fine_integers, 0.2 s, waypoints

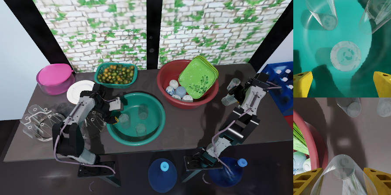R 314 -533 204, 46 -3 -89, -72 -61 -34, 53. L 278 177 157, 3 -54 -84, -100 -2 -2, 83. Camera -197 4 995, 57 -1 -82, -6 -100 -3
31434,-53282,20399,-25873,12907,-6462,5336,27849,17715,15668,19214,-18964,5796,8279

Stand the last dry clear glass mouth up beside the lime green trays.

32230,-56182,16529,-28007,12172,-6308,1283,27768,17755,15519,19233,-18885,5726,8388
